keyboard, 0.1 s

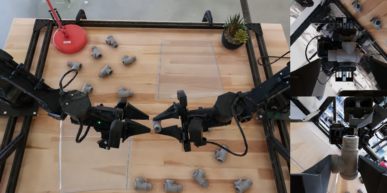R 45 586 162, -99 9 -13, -16 -70 70, 35. L 10 574 163, 99 11 -11, 0 71 70, 70. Camera 749, 1 92 39, 100 -1 0

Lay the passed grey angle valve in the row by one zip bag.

R> x35 L> d6 f1 s1
